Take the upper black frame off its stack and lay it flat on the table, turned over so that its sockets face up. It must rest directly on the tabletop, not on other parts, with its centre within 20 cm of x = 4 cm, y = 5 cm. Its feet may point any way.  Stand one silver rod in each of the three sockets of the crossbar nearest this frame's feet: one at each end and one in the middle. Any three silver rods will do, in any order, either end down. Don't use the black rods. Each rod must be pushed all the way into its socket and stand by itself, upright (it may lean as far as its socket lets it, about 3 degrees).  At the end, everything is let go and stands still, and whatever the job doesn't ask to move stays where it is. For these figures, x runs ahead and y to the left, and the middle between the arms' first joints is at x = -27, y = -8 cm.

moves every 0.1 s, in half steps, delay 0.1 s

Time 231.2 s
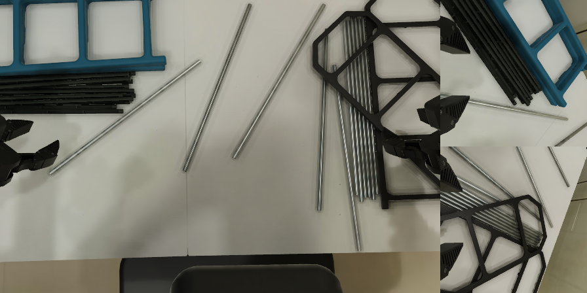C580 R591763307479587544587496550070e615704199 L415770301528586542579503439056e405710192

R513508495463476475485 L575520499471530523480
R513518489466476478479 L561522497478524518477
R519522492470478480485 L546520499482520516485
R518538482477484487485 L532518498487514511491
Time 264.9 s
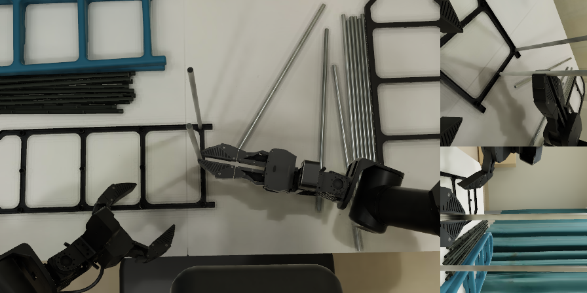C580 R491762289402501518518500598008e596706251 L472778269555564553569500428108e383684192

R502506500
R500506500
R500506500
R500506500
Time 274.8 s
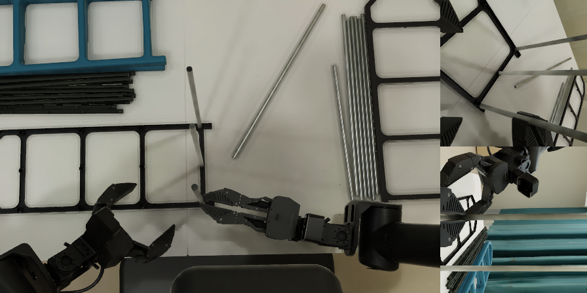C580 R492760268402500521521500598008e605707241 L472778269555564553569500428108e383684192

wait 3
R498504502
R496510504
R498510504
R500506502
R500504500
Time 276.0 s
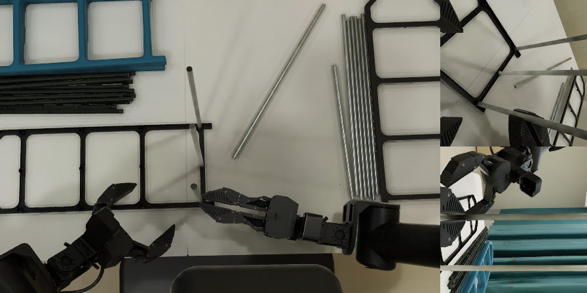C580 R491762268402500521521500598008e603708241 L472778269555564553569500428108e383684192

hold
R500502502
R500504502
R500506500
R500506500
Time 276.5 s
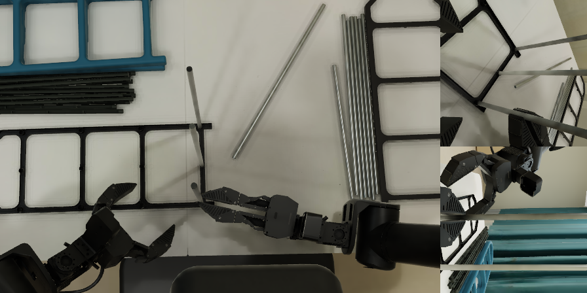C580 R491763269402500521521500598008e603708241 L472778269555564553569500428108e383684192

R500506500
R500506500
R500508500
R500512500
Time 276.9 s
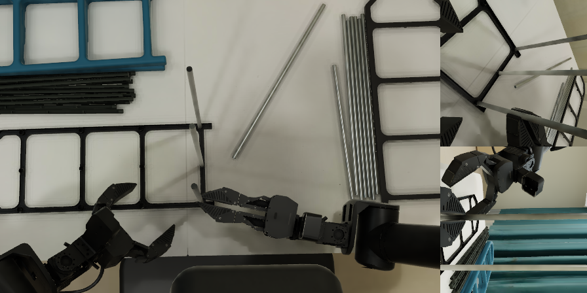C580 R491764269402500521521500598008e602709240 L472778269555564553569500428108e383684192

R500508500
hold
hold
hold
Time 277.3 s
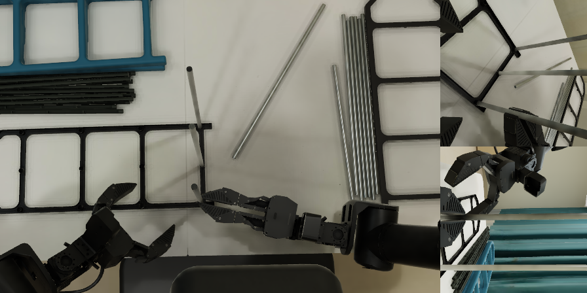C580 R491765269402500521521500598008e601710240 L472778269555564553569500428108e383684192

R500504500
R500508500
R500506500
R500504500
R500502500498500498523
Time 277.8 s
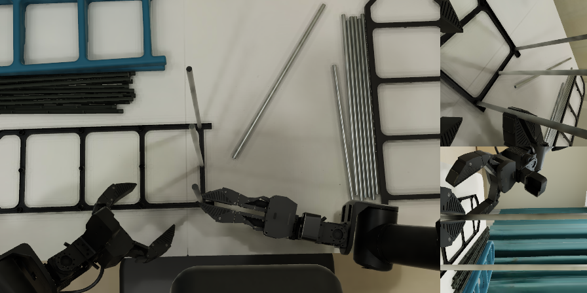C580 R491765269402499521521500598008e600710240 L472778269555564553569500428108e383684192

R500502500498500498523
R502500500500500500519
R502502500500500500508
R521498494
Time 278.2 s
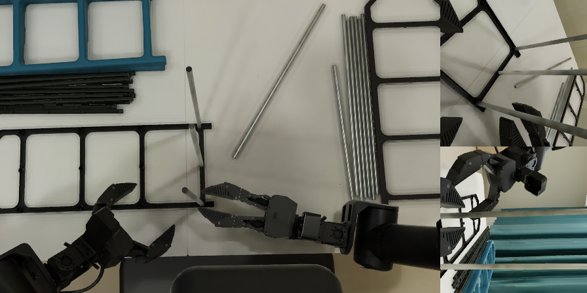C580 R491766269402500521521500598028e601710240 L472778269555564553569500428108e383684192

R540492489
R572490484
R589488478
R587488478
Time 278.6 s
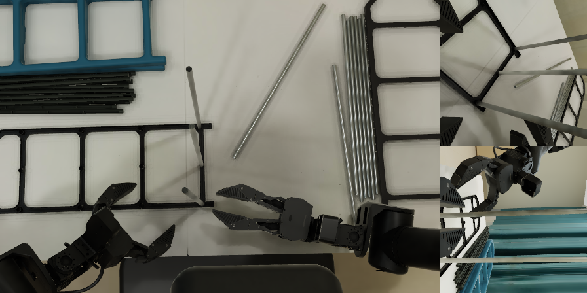C580 R503763267402499522522500598029e607706238 L472778269555564553569500428108e383684192

R577484479
R554482484e539478476
R538486488e531482477
R516492498
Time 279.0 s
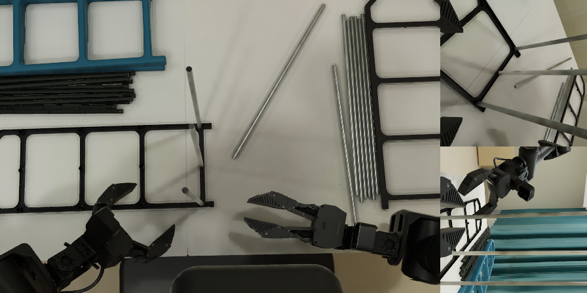C580 R514761264402500521521500598029e614702235 L472778269555564553569500428108e383684192

R506498501
hold
hold
hold
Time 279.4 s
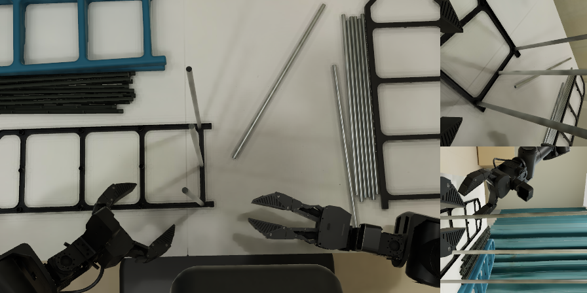C580 R515760263402500521521500598029e616702234 L472778269555564553569500428108e383684192

hold
hold
hold
hold
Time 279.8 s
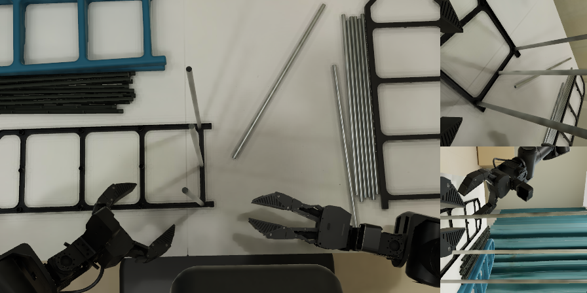C580 R515760263402500521521500598029e616702234 L472778269555564553569500428108e383684192

hold
hold
hold
hold
